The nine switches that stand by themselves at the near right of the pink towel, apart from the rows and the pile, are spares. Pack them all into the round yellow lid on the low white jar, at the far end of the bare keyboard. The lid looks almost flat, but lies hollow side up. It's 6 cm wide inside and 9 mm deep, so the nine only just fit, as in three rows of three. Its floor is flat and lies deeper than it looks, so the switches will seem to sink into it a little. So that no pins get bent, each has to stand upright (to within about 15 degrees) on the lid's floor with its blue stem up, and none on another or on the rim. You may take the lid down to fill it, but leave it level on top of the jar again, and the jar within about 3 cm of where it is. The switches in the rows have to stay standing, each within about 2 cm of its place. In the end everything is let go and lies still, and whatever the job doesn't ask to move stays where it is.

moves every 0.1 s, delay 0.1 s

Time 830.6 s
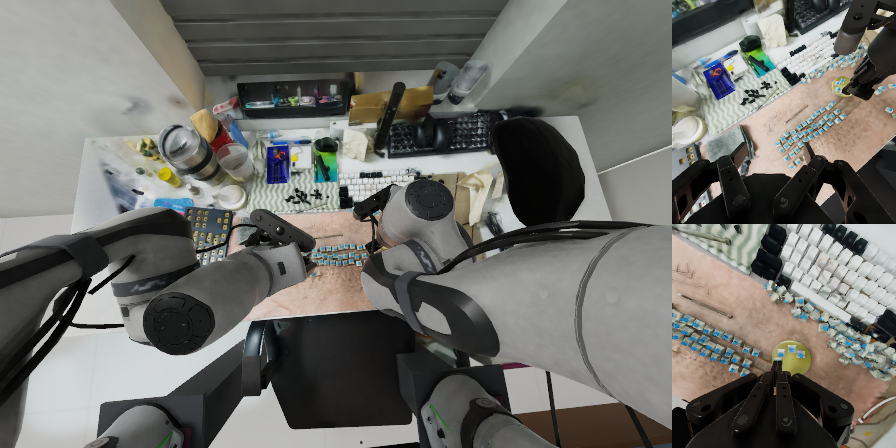C577 R540672277504600497585499552003e560510222 L482651271522591535585500448088e430506197

R499503504
R500503503
R501502502
R502501501
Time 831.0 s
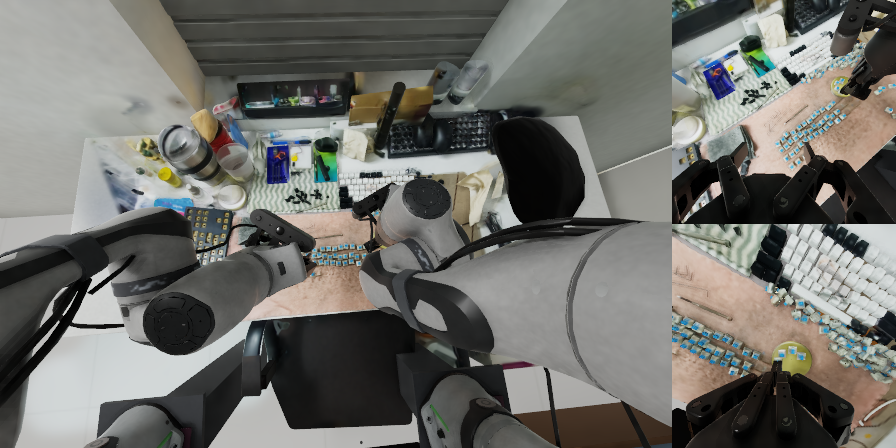C577 R540673277504600497585498552003e559511223 L482651271522591535585500448088e430506197

R502500500
R503499500
R502499499
R502499499
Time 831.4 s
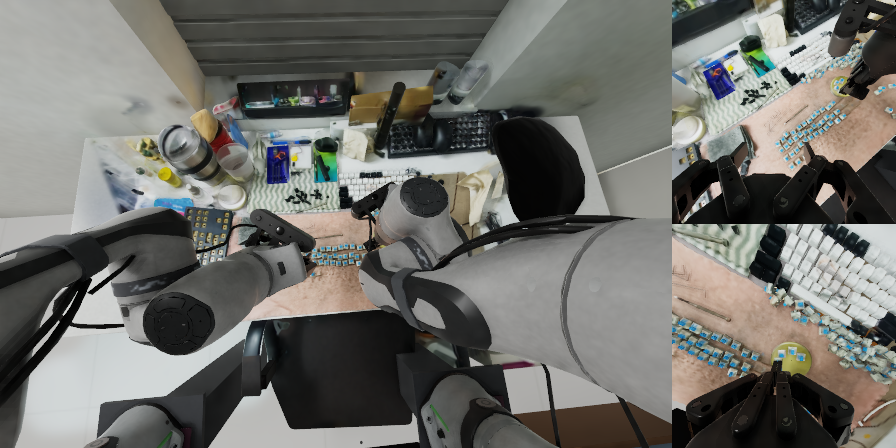C577 R540673278505600496585498552003e559511223 L482651271522591535585500448088e430506197

hold
hold
hold
R500497500500500500516
R499495500500500500516
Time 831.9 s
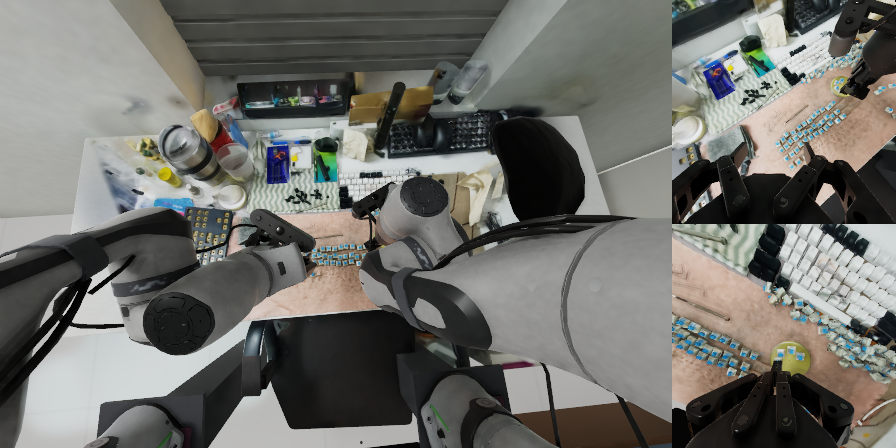C577 R540673278505600496585498552004e559511223 L482651271522591535585500448088e430506197

R499490500500500500514
R499484500
R500480500
R500478499
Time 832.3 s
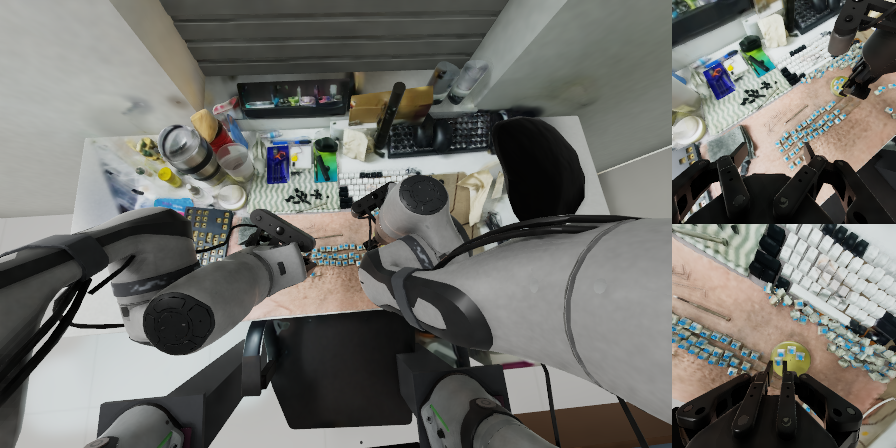C577 R540672278505600496585498552019e559510222 L482651271522591535585500448088e430506197

R509482495501505501500
R517488490501510501500
R525493485502517501500
R529495482502522502500
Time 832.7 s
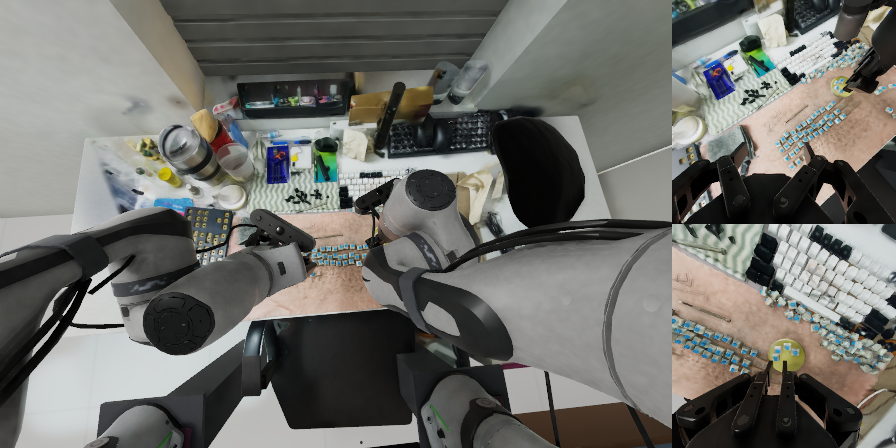C577 R543669277506600495589497546019e561508219 L482651271522591535585500448088e430506197

R529496483503525503512
R528496484504527503512
R528495485504527503509
R528495485504527503500
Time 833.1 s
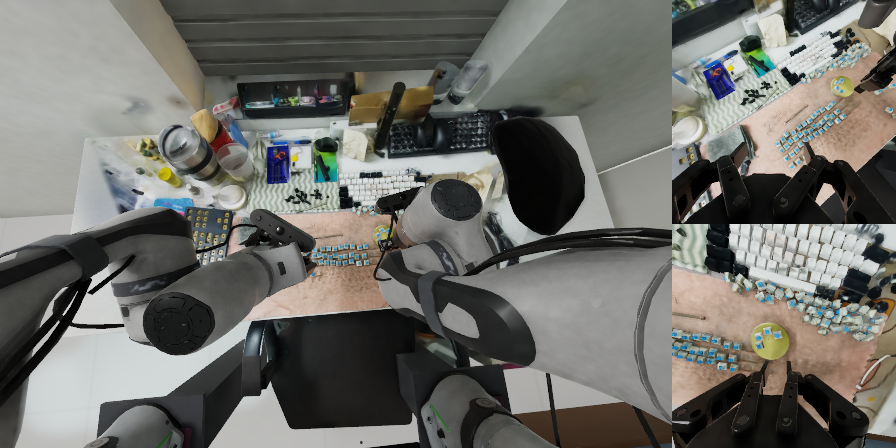C577 R552669273505600495598497522031e564507218 L482651271522591535585500448088e430506197

R528495485504527502500
R529495485505528502500
R529495485505528502500
R529495485505528502500
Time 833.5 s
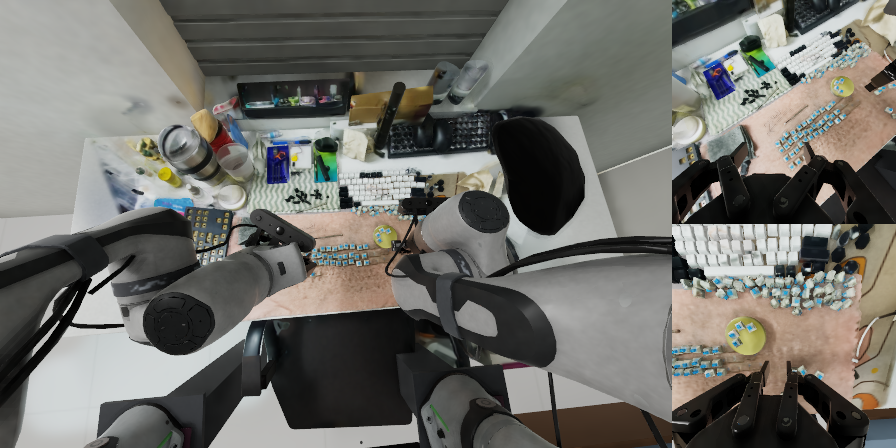C577 R560670270503600495600497494031e566506217 L482651271522591535585500448088e430506197

R529495486505528502500
R530495486505528502500
R530495486505528502500
R529495486505527501500
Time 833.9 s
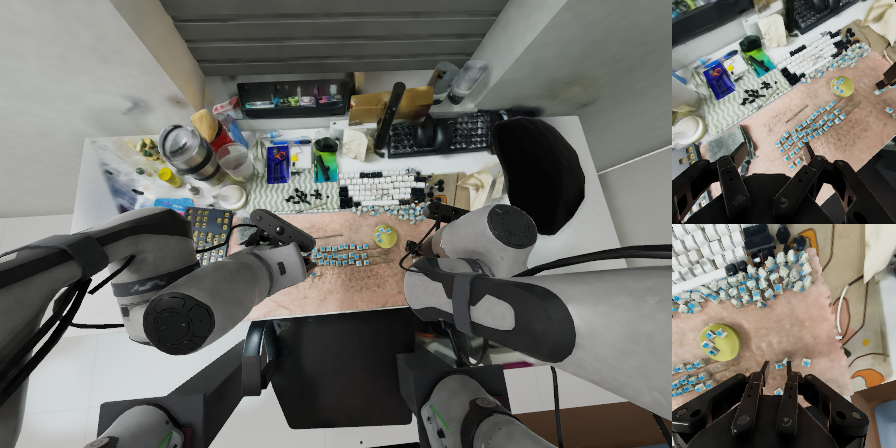C577 R569671266501600496594498467031e569505217 L482651271522591535585500448088e430506197

R521494489504519501500
R518496490504512501500
R516498491504506501500
R516499492503504501500
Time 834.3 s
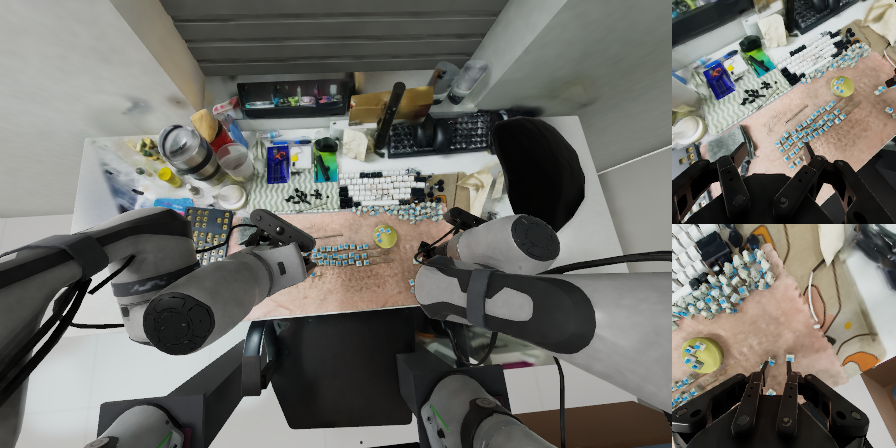C577 R575671263500600497588498452031e572505217 L482651271522591535585500448088e430506197

R517500492503501500500
R514499495503500500500
R510501496503499500500
R507504497503499500500
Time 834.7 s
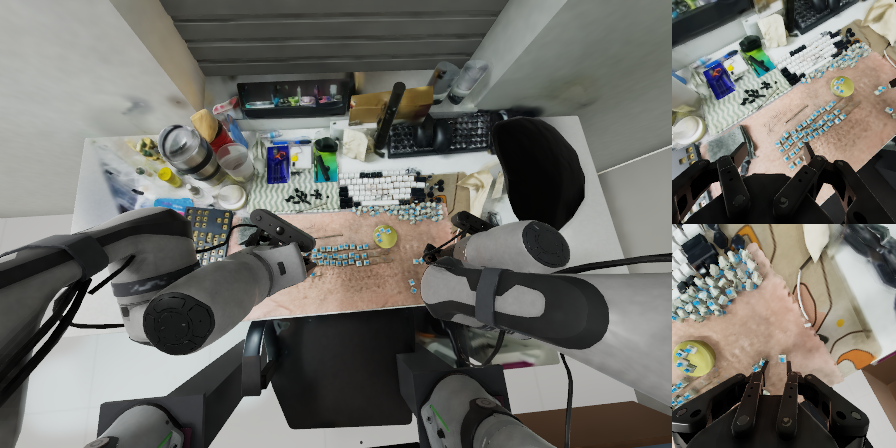C577 R578671262500600497587499450031e574505218 L482651271522591535585500448088e430506197

R506507498503499500500
R506506498
R507508498
R507509499
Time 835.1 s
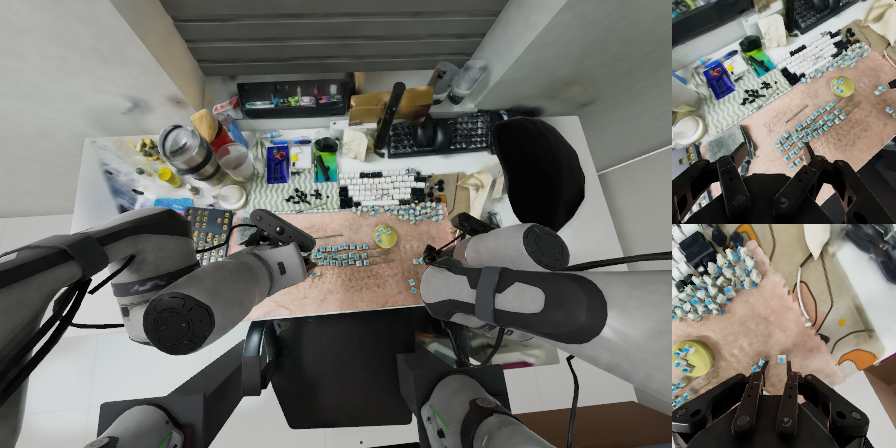C577 R577673261499600498587500450031e575505219 L482651271522591535585500448088e430506197

R507507500
R506505500
R506503501
R506502502
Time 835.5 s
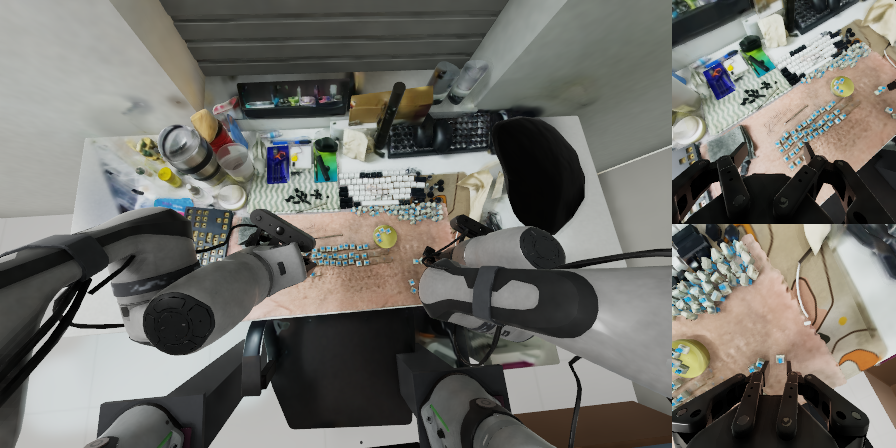C577 R578674261499600498587500450031e575506221 L482651271522591535585500448088e430506197

R506501503
R506501503
R505501501
R504501500
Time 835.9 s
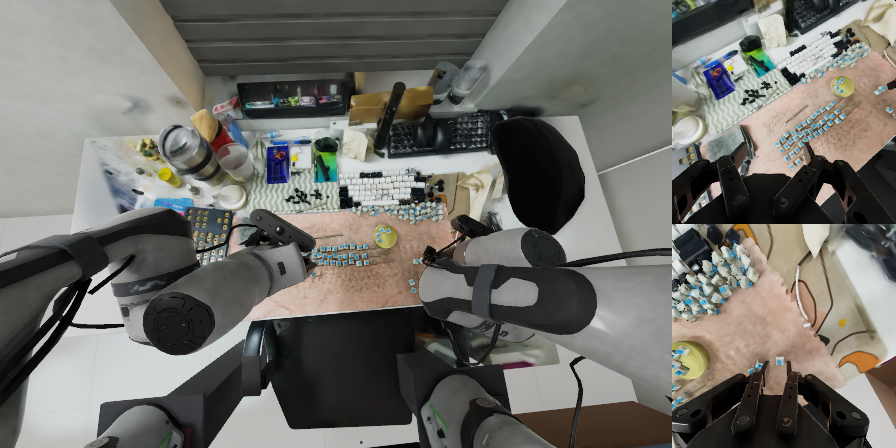C577 R579674261500600500587500451031e576507221 L482651271522591535585500448088e430506197

R502501499
hold
hold
hold
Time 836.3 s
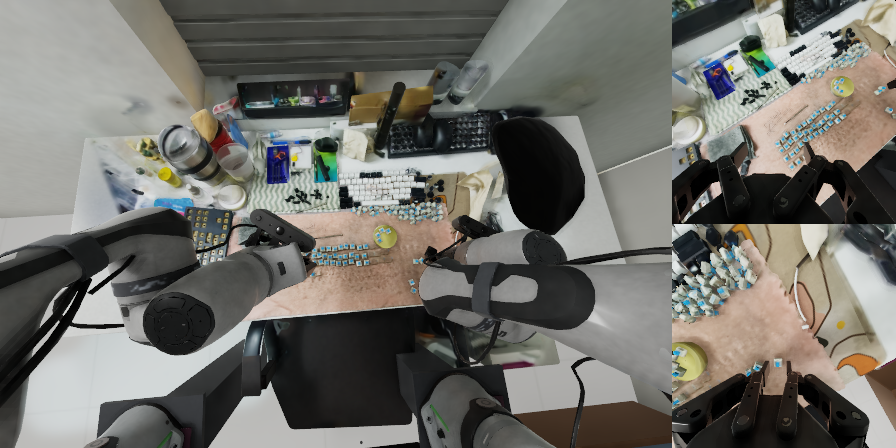C577 R579675261500600500587500451031e576507222 L482651271522591535585500448088e430506197

hold
R500499500500500500470
R500499500500500500470
R500499500500500500473
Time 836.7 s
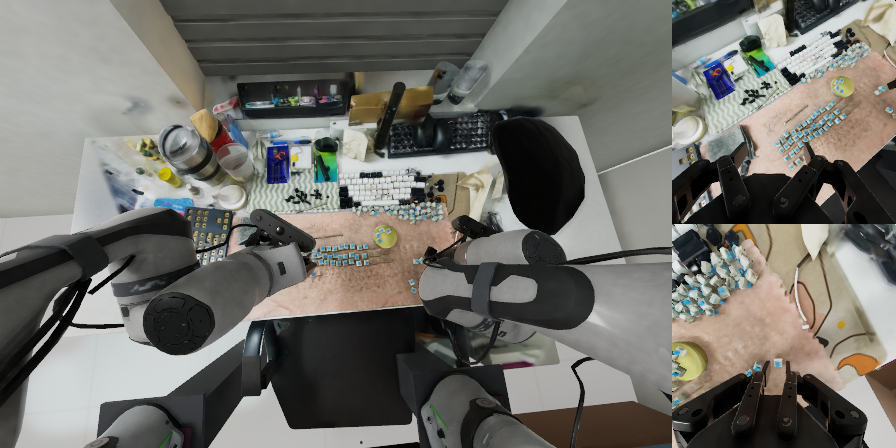C577 R579675261500600500587500451017e576507222 L482651271522591535585500448088e430506197

R500499499500500500484
R500499499500500500494
hold
hold
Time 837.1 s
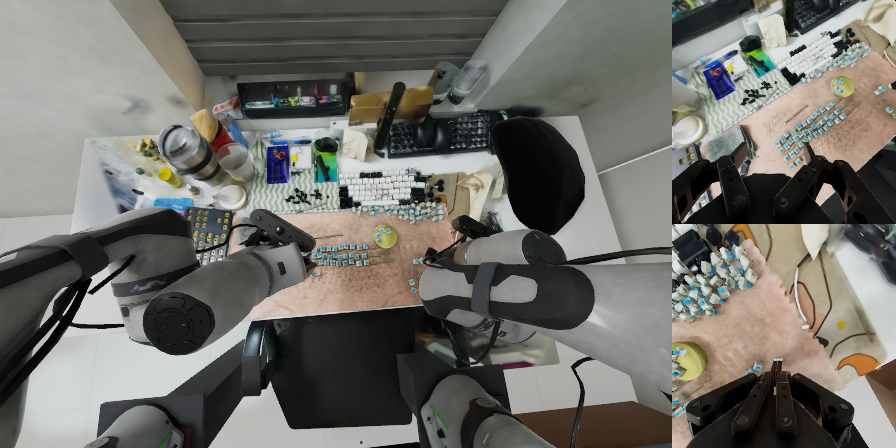C577 R579675261500600500587500451003e576506221 L482651271522591535585500448088e430506197

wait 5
R500491500
R500484500
R496477502500495500497
R491473502499490500497
R482478506499483501497
R476484508499480501497
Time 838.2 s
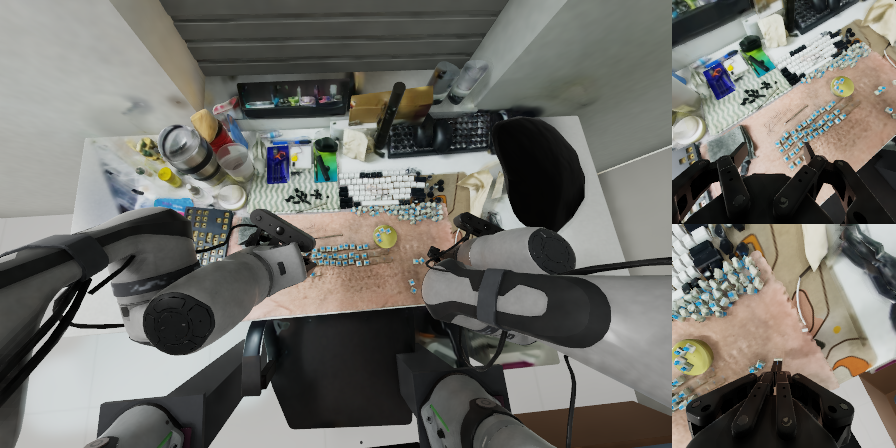C577 R578669263501600502591500459003e574504217 L482651271522591535585500448088e430506197

R473491510498477501497
R474495511498475500497
R475497514497474500497
R476498517497473500497
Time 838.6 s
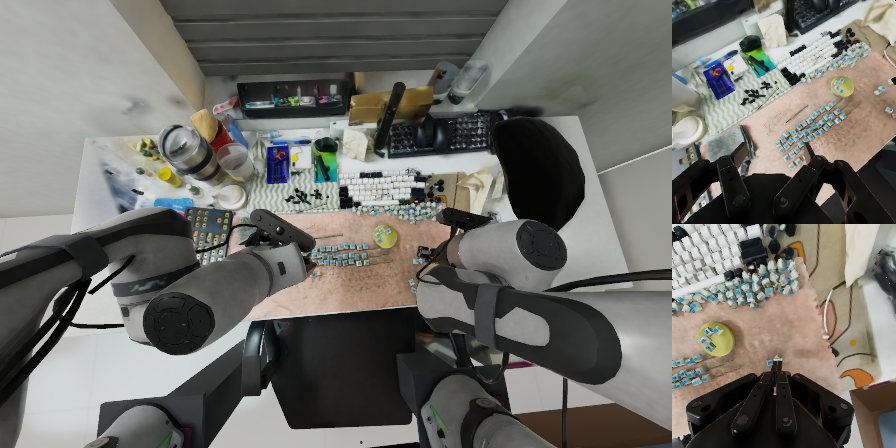C577 R570667266500600502598501482003e572502213 L482651271522591535585500448088e430506197

R476499519497473500497
R475500519498473499497
R474502519498473499497
R473503518497473499497
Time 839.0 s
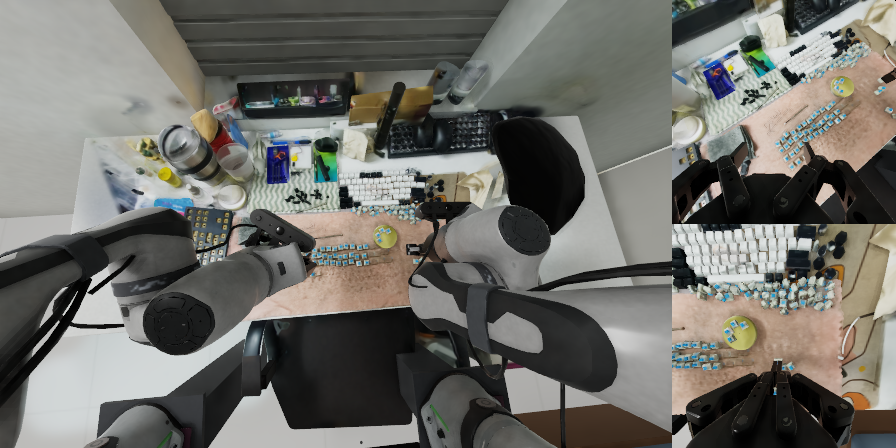C577 R563665271499600503600501508003e571503213 L482651271522591535585500448088e430506197

R473505518497473499497
R474505518497473499497
R474506519497473498497
R475506519497473498497
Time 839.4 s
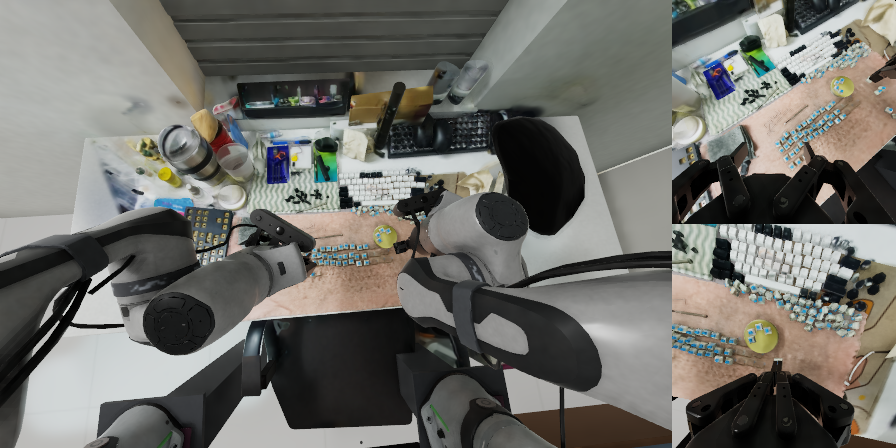C577 R554664275499600502594500535003e569504215 L482651271522591535585500448088e430506197

R477510518497480498497
R479514516497486499497
R487517511497492499497
R493518507497495498497
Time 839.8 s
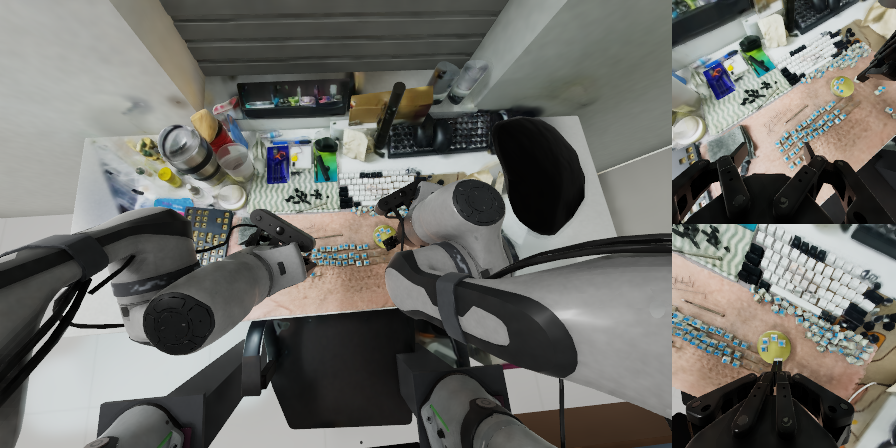C577 R548665279498600502587500549003e568505217 L482651271522591535585500448088e430506197

R497518505497497498497
R499518505498498498497
R499517505
R499517505
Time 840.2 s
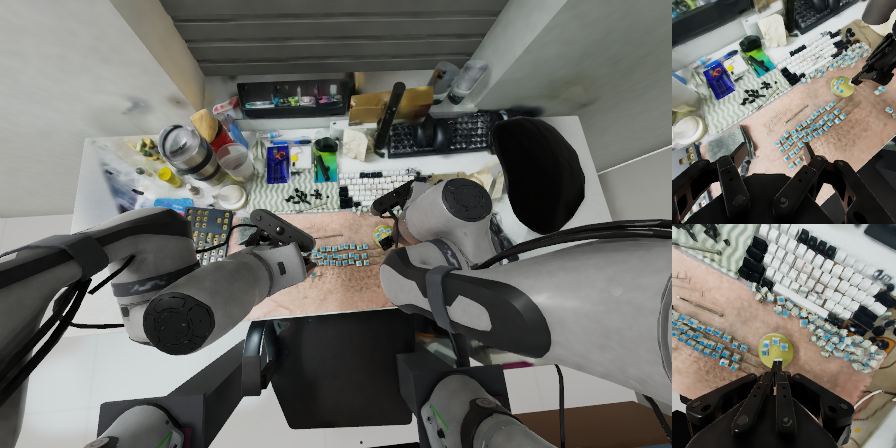C577 R548669279499600500586501550003e566507220 L482651271522591535585500448088e430506197

R501514508
R502512510
R504509512
R506508513
